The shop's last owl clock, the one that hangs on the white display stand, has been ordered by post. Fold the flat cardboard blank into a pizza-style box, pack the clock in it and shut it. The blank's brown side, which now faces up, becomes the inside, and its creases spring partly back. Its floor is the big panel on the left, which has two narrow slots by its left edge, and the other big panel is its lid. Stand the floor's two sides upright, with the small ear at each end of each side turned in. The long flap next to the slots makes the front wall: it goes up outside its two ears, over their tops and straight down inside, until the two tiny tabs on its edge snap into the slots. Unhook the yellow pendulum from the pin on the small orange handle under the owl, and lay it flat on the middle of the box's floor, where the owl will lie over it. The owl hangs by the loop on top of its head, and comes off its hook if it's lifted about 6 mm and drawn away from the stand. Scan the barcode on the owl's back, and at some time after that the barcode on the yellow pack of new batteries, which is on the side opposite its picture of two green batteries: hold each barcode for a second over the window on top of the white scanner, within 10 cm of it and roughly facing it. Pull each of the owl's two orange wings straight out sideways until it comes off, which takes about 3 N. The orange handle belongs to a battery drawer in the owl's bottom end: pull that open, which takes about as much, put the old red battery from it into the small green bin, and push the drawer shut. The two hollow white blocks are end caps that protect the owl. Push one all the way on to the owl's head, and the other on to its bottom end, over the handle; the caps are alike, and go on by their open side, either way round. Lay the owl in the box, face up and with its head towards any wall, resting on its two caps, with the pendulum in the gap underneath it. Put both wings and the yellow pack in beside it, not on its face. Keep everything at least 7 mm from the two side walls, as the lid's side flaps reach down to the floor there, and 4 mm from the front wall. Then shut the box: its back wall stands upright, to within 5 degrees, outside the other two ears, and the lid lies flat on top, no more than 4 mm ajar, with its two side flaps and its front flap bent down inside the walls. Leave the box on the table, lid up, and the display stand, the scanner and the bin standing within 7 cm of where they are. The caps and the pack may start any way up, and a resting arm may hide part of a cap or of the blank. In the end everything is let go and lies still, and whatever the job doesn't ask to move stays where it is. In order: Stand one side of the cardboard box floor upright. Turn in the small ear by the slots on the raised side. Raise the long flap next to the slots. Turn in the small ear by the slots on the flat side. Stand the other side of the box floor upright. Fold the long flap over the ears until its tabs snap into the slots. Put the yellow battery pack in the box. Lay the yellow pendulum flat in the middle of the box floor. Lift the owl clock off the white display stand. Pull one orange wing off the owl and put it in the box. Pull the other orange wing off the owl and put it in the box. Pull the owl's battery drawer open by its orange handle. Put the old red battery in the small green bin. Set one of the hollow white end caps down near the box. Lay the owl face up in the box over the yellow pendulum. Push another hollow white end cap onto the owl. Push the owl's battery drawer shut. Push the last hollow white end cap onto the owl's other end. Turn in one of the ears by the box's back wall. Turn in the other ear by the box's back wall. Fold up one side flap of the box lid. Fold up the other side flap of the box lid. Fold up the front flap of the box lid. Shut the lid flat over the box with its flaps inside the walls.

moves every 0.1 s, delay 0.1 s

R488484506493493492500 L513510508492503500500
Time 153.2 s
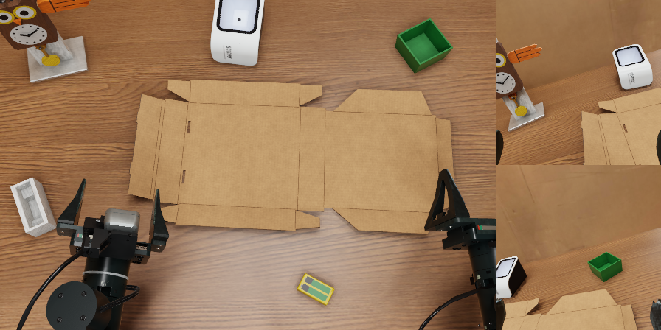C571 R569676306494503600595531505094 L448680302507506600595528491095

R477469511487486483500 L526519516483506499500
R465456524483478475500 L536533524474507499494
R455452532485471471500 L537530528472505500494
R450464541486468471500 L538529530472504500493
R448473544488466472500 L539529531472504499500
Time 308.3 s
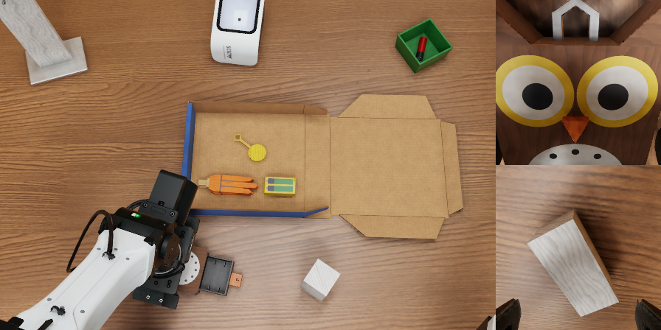C571 R615709334501600501596499529072 L460725282498600502521498598093

R500523500499459499500 L501503498
R500531501499473500500 L501502498
R499536499498486500500 L501501498
R499538498497492501500
R498532496496495502500
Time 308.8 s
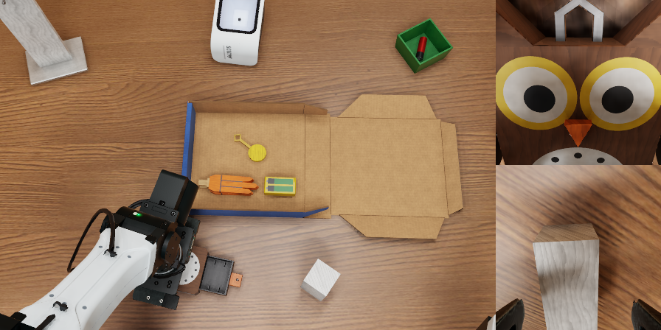C571 R616717335502600504581496559070 L460726282498600501521500598093

R498524495495497502500
R499516497496497501500
R500514498497498501500
R500514498497498501500
R500514498497498501500
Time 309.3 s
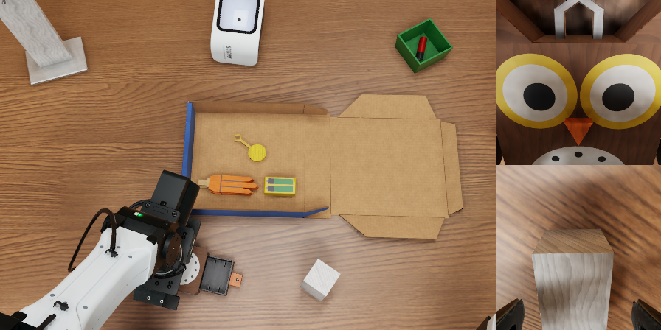C571 R615720334501600502580497560070 L460726281498600501522500598093

R500512498497499501500
R500507499
R501502500
hold
hold
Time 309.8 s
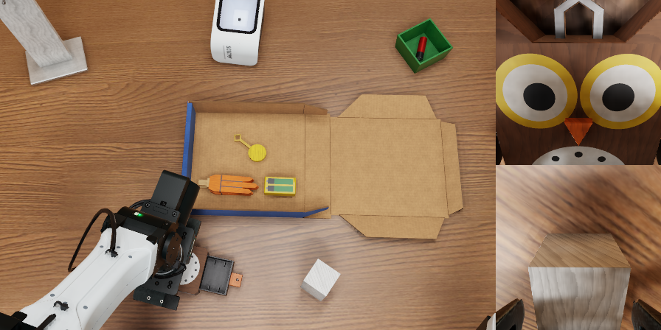C571 R615723334500600500579500561070 L460726281498600501522500598093

hold
hold
hold
hold
R501499501
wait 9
R500500500500500500463 L501500501500500500463
R500500500500500500463 L501500501500500500463
R500500500500500500483 L500500501500500500480
R500500500500500500494 L500500501500500500480
R500500500500500500493 L500500501500500500480
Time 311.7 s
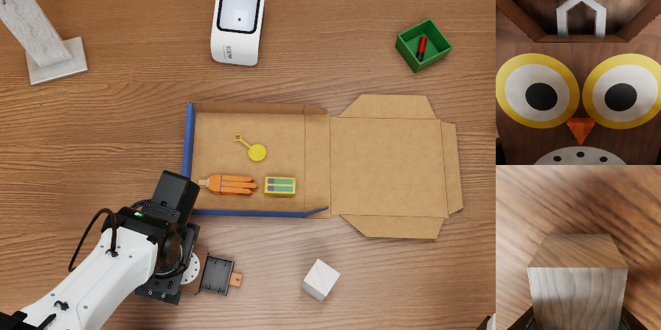C571 R615723334500600500579500561040 L460726281498600500522500598077

R500500500500500500493
R502483504502500499490 L502485504502500499490
R503467507503500499490 L503469509503500499490
R503458506504500499504 L504459511505500498490
R501455504504500499500 L505456513507500498490
R489456500503499502490 L504461510507505498490
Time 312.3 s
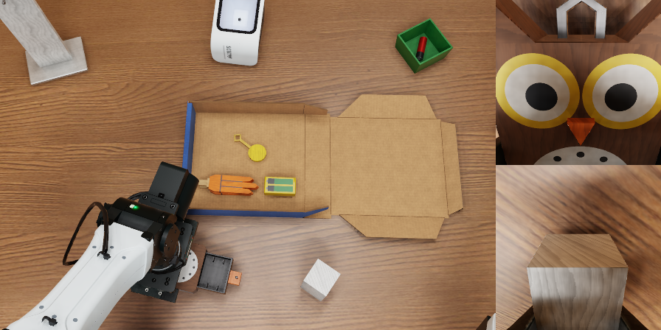C571 R615716334499600498579502561040 L460716282497600499522502598077

R478454501505498505490 L505465512507509498490
R458454503506497512504 L509471522511523498490
R442456504507497518500 L512476530514535498490
R432456506508497522490 L515477535516545500490
R429455506509498524490 L516475539519551501490
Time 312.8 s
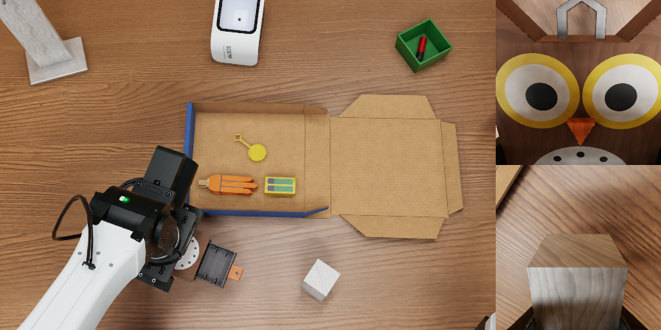C571 R601705332485599494575515565040 L463707288500600509546492589077

R429453507509498525504 L518472539521553505490
R428451506509499525500 L517471537521553508490
R427451506509499526490 L518470537522553512490
R426450504509499527490 L517469538523552514490
R427449503508499527504 L518472537524551516490
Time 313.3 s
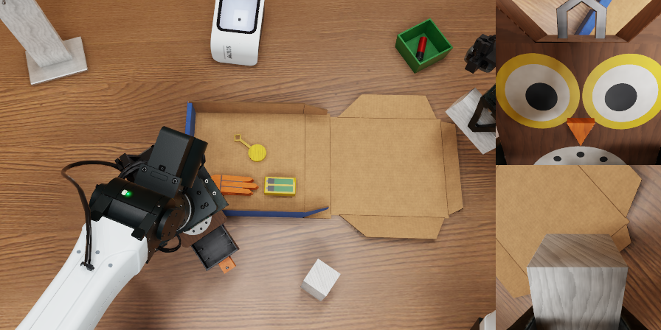C571 R574694333458591495565533568040 L471699303508594533589479540077

R427448502507499528500 L517475536524550518490
R426447502507499528490 L517478535524550520490
R426447500507499529490 L517480534524549521490
R426445499506499529504 L518482534525549522490
R427444498505498530500 L519484532525548523490
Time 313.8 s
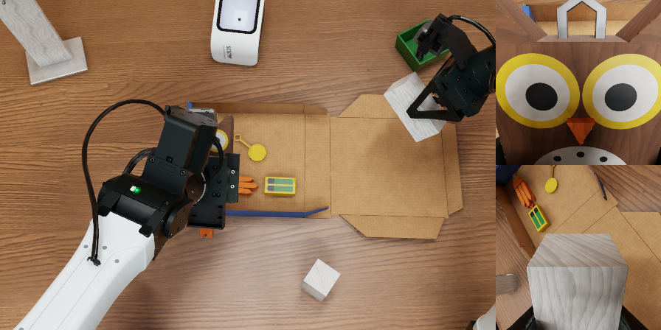C571 R547682334434575495550548572040 L478692318516582554597496478077

R430446497505499529490 L519487528526546525490
R433447497504499528490 L519491524526545527490
R442459492501500523504 L518494518526542530490
R451473488498500518500 L518497514526541533490
R461487486496501512490 L516496511524535531490
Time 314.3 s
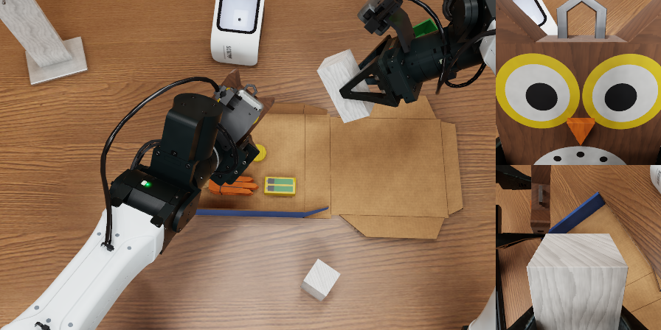C571 R522672337418557498534552578040 L485687331525565572570539440077

R466494486495501508490 L513496509522530528490
R478491486495501506504 L508499503514520520490
R489486487496501506500 L504501499507513513490
R497483490498501505490 L502501497503507507490
R499482490500500505490 L502500498502505503490
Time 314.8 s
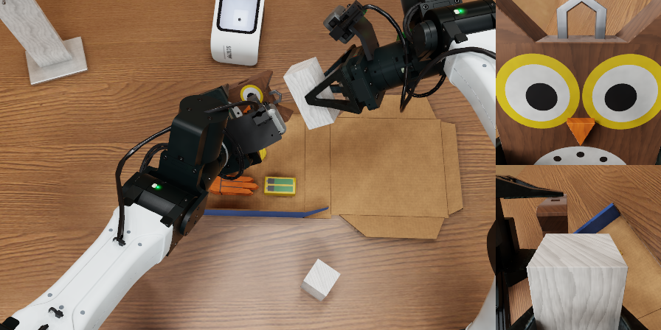C571 R514675336416554496534557575040 L488686334529559576543563435077

R498482490501500505504 L502499498502503501490
R498481491501500505500 L502499498501503500490
R499483493502500505490 L502499498
R499490496501499504490 L502498498
R500498498500499502504 L501498498
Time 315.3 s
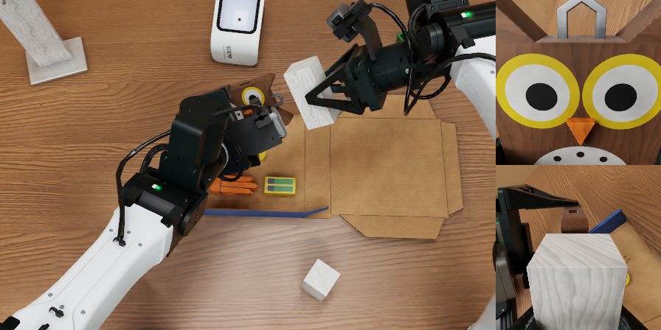C571 R514670334414551497531557576040 L489687333529559575540564434077

R500502500 L500498499
R501503500499500500490 L500496500
R501504500 L500496500
R501504500500500499504 L499496501
R501503501 L499496501
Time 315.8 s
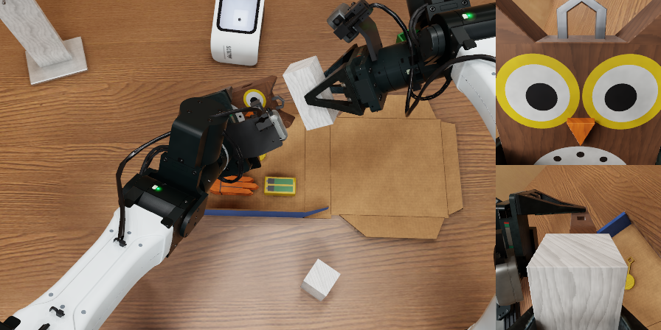C571 R514670333413550496530558575040 L489687333530559575539564434077

R501502501500500499490 L499496501
R501502501 L500497500
R501502501500500499504 L500498500
R501502502
R501502502500500499490
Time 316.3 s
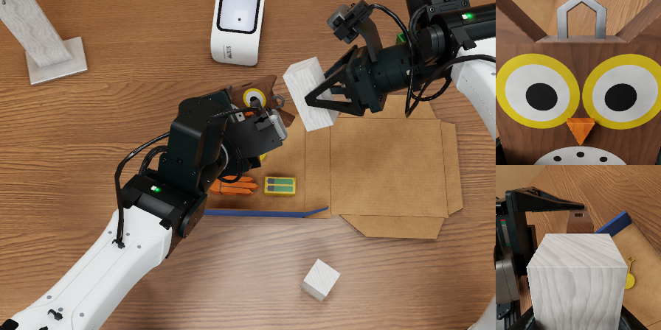C571 R514670333413550496530558576040 L489686333531558575540564434077

R501501502
R500501503500501500504
R500501503
R500501503500501500490
R500501501
